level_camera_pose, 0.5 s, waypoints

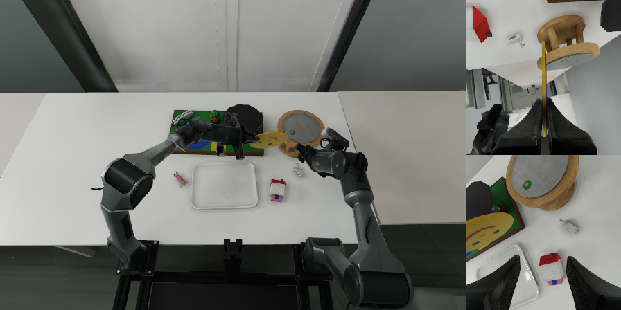R 247 685 394, -13 84 52, 81 39 -43, 54. L 77 698 490, 87 46 18, -11 -19 98, 4. Camera 907, 0 86 52, 100 0 0
R562671349487584552581539457054 L519674373587546518489481598004

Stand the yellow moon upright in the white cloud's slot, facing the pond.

R543675354449578536541558430025 L507680370586547517498469595000
